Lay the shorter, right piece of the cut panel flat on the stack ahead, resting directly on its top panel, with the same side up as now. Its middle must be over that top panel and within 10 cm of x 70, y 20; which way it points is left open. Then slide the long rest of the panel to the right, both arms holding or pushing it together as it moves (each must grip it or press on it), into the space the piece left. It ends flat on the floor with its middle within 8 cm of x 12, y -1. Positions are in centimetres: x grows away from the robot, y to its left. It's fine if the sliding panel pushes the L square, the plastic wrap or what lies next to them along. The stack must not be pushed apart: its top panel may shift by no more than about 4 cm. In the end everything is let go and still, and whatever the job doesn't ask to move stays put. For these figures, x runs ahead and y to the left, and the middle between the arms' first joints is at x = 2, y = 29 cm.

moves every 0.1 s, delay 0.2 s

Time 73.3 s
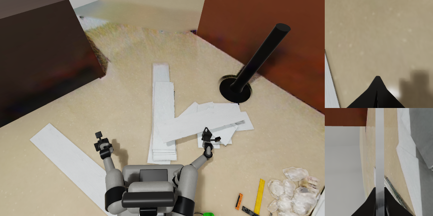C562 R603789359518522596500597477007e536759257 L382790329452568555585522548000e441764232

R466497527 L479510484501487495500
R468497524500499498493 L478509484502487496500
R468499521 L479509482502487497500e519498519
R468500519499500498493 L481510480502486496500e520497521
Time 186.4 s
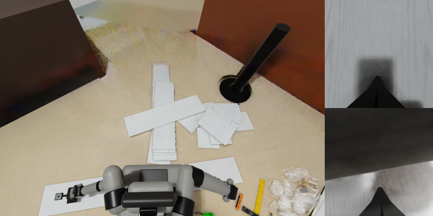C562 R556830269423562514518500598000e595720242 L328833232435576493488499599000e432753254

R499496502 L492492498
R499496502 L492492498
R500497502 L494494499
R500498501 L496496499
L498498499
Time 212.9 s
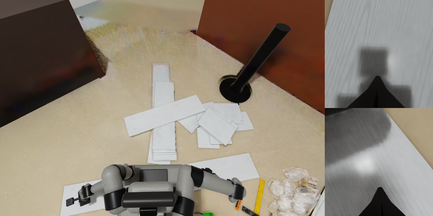C562 R581822271433570524536502593000e598711242 L356825226450585482463498593000e451751265

R462500493502491505500 L452493495498508506500
R475500496501495503500 L462488495498506506500
R476499497502495503500 L464489497499506505500
R472500496502494504500 L461493498499507505500
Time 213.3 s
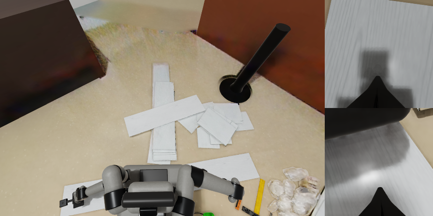C562 R571823268428567519527502596000e598711242 L345825224446583484470499596000e443753259

R463500494502492505500 L451491497499508506500
R473500496501495504500 L463487497499506506500
R485503499501498503500 L466488498499506506500
R492506500501499501500 L466492500499506505500
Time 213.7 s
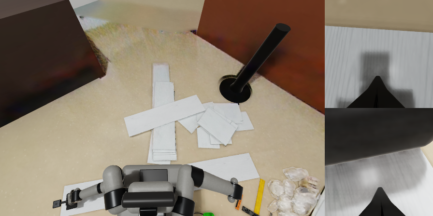C562 R561823266424563514519501598000e597713242 L334826222443581487478500597000e435754253

R492507499501498501500 L464492499499506504500
R492507498 L466487498499505505500
R494506498 L471488500499505505500
R495504498 L481492502500504504500
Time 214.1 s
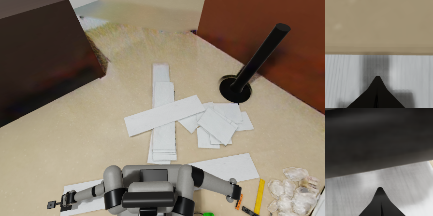C562 R558825266423562514517500599000e597715242 L325826220440579490483500599000e428753249

R497504499 L485495502500503503500
R499505499 L486498502500503503500
R499506498 L485498503500503503500
R498505498 L485496502500502503500
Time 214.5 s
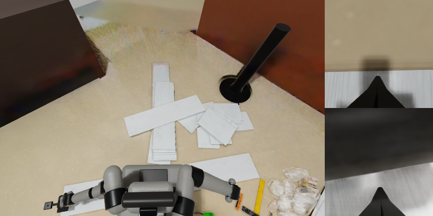C562 R557826266423562514517499599000e596717242 L320826219438578491486500599000e424752246

R497504497 L485495503500502503500
R497503497 L486496503499502503500
R497503498 L487496502499502503500
R497502498 L489495502500502502500
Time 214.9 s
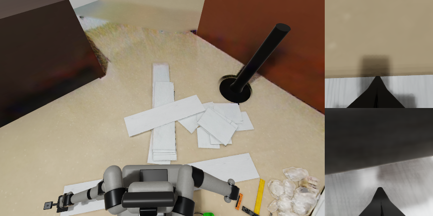C562 R557828266423563514518499598000e596718241 L318828219437577492488500599000e422751245

R496501498 L489492501
R497500497 L490491502
R497500498 L491492503
R498500498 L492493504
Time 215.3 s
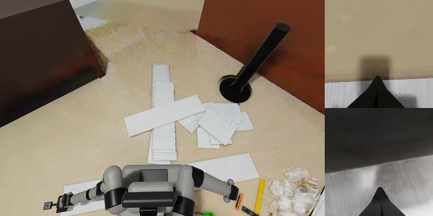C562 R557829266423562514517499598000e595719241 L317829219437577493488500599000e420750244

R498499498 L492493503
R498500498 L493493502
L495495502
L498498502
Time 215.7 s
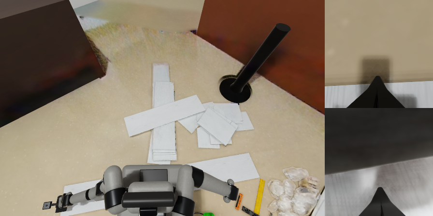C562 R557829266423562514517499599000e595720241 L316828219436577493489500599000e420750244

L499499502
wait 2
R500501501 L491504499500500501500
R500503500 L483508498500500502500
R500503500 L487510496
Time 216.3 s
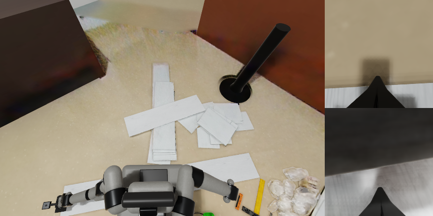C562 R557829266423562513517500599000e595720241 L315828220435576493489500599000e418749244

R499503499 L493508493
R499503500 L499509493
R500503500 L501508494
R500504500 L500505493
